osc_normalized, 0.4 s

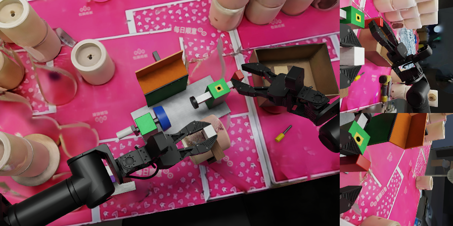R 492 -277 168, 69 56 -46, 63 -78 -2, 56. L 322 -114 241, 20 -93 -31, -98 -21 0, 32. Camera 213 28 1021, 24 -6 -97, -25 -97 0

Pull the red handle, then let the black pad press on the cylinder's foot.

[0.022, -0.098, 0.002, 0.002, -0.001, 0.014, -0.02, -0.001, -0.001, 0.002, 0.000, 0.000, 0.000, 1.00]
